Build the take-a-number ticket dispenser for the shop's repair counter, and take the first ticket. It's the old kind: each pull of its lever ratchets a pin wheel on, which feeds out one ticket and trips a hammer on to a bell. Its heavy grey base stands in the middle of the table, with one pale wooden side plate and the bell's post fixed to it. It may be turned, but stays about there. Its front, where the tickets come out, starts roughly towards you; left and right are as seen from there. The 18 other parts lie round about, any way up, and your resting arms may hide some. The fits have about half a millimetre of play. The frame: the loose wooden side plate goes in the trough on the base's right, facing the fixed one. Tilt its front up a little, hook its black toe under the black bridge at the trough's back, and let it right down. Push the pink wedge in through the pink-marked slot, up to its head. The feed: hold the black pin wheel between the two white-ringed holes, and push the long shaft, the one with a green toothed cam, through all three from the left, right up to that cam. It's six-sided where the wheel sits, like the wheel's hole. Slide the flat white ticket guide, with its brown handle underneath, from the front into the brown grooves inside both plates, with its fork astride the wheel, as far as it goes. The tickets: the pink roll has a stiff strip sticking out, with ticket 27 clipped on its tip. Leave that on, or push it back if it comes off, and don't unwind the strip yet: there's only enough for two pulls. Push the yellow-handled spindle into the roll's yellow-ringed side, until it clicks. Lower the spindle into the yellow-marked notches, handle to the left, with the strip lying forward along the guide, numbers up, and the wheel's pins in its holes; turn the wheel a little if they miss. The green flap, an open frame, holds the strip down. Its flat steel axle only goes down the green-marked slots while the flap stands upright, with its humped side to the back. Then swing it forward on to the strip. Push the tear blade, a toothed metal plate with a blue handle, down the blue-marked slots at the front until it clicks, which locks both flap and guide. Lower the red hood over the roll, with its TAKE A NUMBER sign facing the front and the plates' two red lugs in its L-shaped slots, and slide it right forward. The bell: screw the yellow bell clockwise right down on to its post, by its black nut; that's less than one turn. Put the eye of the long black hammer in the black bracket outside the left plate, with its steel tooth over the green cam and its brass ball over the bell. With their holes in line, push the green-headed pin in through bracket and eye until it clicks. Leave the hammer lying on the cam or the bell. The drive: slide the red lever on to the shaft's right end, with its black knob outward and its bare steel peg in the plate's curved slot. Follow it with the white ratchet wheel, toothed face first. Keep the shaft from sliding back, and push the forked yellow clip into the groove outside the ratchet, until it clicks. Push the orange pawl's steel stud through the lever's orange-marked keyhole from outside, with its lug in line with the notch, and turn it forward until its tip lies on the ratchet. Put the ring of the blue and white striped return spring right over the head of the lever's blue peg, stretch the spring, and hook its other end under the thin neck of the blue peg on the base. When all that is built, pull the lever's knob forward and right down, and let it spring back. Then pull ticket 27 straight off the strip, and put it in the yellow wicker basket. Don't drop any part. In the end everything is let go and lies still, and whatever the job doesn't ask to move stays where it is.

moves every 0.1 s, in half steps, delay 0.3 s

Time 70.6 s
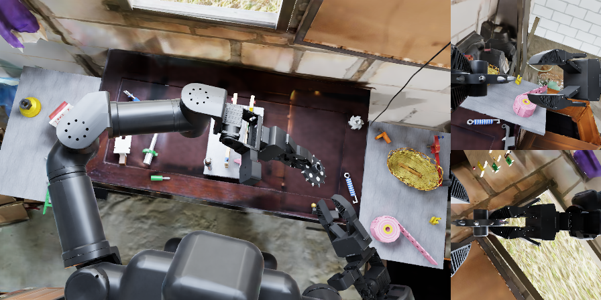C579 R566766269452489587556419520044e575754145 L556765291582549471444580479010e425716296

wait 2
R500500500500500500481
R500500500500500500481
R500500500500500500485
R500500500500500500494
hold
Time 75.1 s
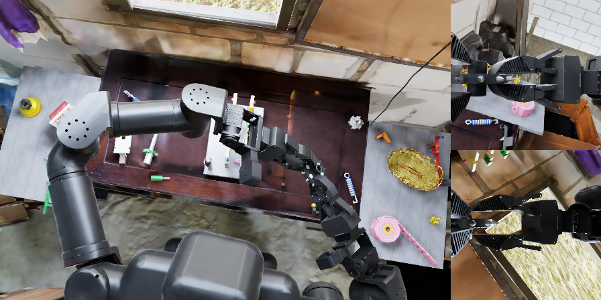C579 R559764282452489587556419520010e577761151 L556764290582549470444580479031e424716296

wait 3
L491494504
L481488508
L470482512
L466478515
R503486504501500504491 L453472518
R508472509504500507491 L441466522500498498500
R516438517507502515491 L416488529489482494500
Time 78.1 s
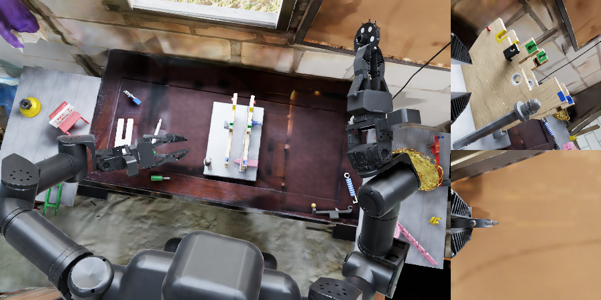C579 R577720353501500600592540499010e589772228 L472812314595521523510550414031e381741266

R400580512455492507491
R401586496454492503491
R399584486455490499491
R404584471456488497491e489484527
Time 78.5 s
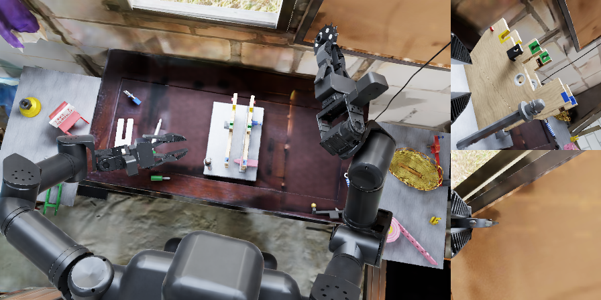C579 R561735358496529596589545490010e581769241 L472813315595521523510550414031e382741266

R406582460456488495491e500482522
R417584445457490488491
R412582438457488488491
R426580427458488482491e606390529
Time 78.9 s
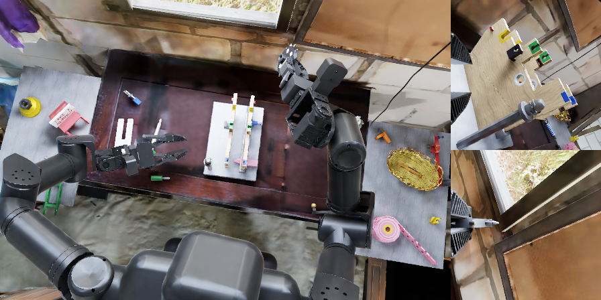C579 R541752353491558581590540481010e576766250 L472813315595521523510550414031e382741266

R436578419459486478491
R441574412461484477491
R447570409463484477491e512396547
R460560416469486478491
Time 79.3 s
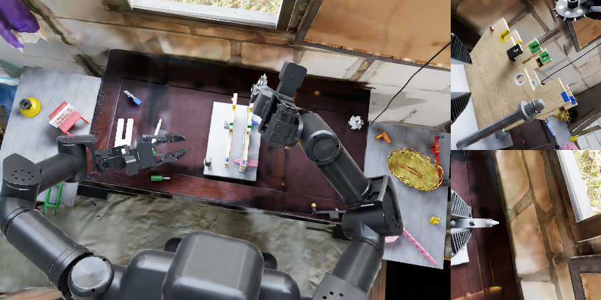C579 R524768339491581557594527478010e587752255 L472813314595521523510550414031e382741266

R468556425473488479491
R476548444479492486491e481458526
R486540464487494488491e486468519
R497538484494496493491
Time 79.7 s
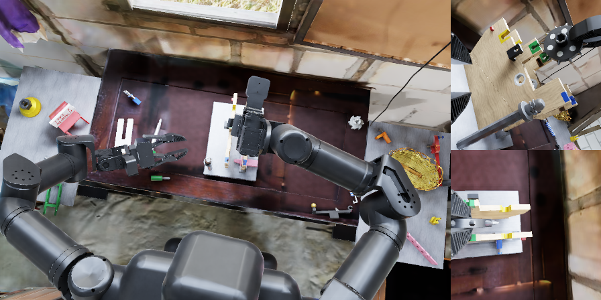C579 R514782321498594534598508483010e591735262 L472813314595521523510550414031e382741266

R496542493
R500532498
R497524496e499474506
R498510498e500468508
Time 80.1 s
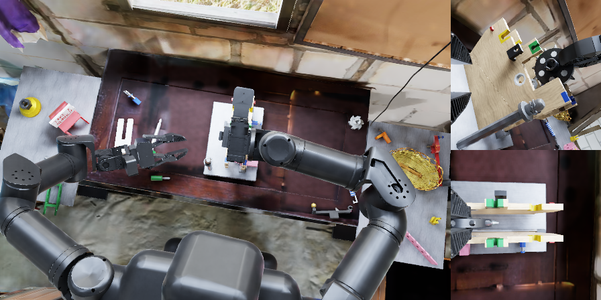C579 R512790315504597526599500487010e588730266 L472813314595521523510550414031e382741266

hold
hold
hold
hold
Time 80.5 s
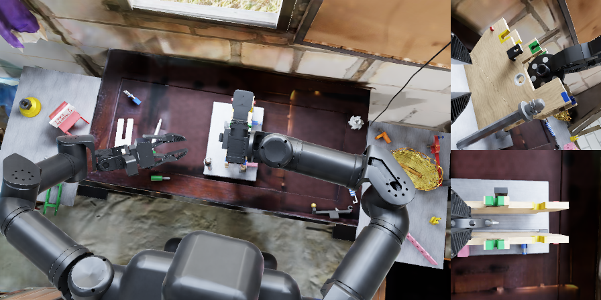C579 R512794314504597525599500487010e588728266 L472813314595521523510550414031e382741266

R498512502
R498522502502502500491
R500520502
R498510498e496464511
R498512500e494458511
